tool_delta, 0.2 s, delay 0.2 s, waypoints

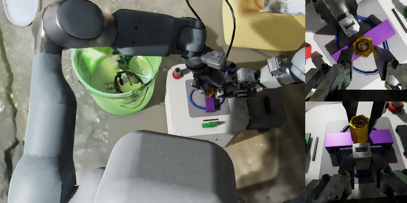R 221 1178 430, -76 65 -6, -8 1 100, 22. L 180 1157 430, 30 94 -16, -47 0 -88, 27. Camera 1450, 0 95 32, 100 0 0

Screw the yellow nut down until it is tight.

R500499501500500500478 L503500502489500532473
